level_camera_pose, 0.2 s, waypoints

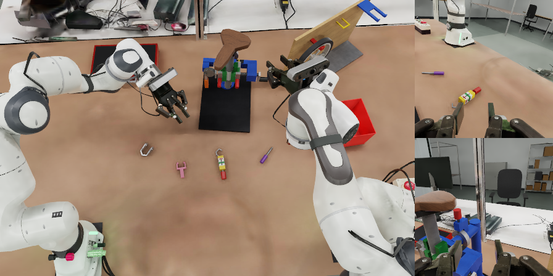R 218 829 644, -42 24 87, 90 -1 44, 49. L -102 1068 565, 60 42 -68, -68 -19 -71, 36. Camera 1267, -1 91 41, 100 1 0
R554707411458524587590499544049 L475767391560542432432481429036

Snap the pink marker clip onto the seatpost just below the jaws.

R555707411458524587590499544048 L473768387547550428428476435036
